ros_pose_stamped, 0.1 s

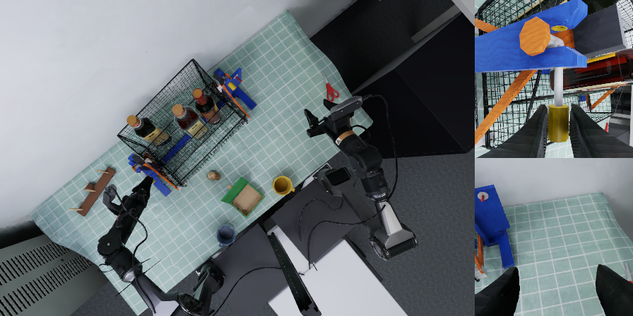R 244 -345 290, 80 -16 -58, -21 -98 0, 59. L 398 209 240, 45 -67 -59, 9 -63 77, 15. Camera 252 -44 1085, 3 -2 -100, -63 -78 0
right_pose: {position: {x: 0.2442, y: -0.3451, z: 0.2896}, orientation: {x: 0.885, y: -0.093, z: 0.455, w: 0.046}}
right_gripper: {position: 0.0592}
left_pose: {position: {x: 0.3978, y: 0.2086, z: 0.2402}, orientation: {x: 0.882, y: 0.139, z: 0.191, w: 0.408}}
left_gripper: {position: 0.0151}

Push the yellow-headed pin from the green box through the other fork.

right_pose: {position: {x: 0.2441, y: -0.3452, z: 0.2896}, orientation: {x: 0.885, y: -0.093, z: 0.455, w: 0.046}}
right_gripper: {position: 0.0600}
left_pose: {position: {x: 0.4022, y: 0.2075, z: 0.2393}, orientation: {x: 0.881, y: 0.139, z: 0.190, w: 0.410}}
left_gripper: {position: 0.0116}
